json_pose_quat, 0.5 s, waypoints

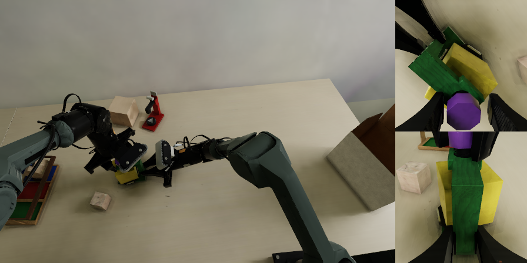R 343 110 36, -4 94 -34, 100 4 0, 22. L 337 173 109, 1 0 -100, -74 67 0, 43. Camera 4 -34 723, 57 -5 -82, -9 -100 0
{"right": {"position": [0.343, 0.110, 0.036], "rotation": [0.414, -0.567, -0.592, -0.397], "gripper": 0.022}, "left": {"position": [0.337, 0.173, 0.109], "rotation": [0.005, -0.406, 0.914, 0.000], "gripper": 0.043}}

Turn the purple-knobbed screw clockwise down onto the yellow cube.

{"right": {"rotation": [0.414, -0.566, -0.592, -0.398], "gripper": 0.008}, "left": {"position": [0.338, 0.171, 0.116], "rotation": [0.003, -0.570, 0.822, -0.009], "gripper": 0.044}}
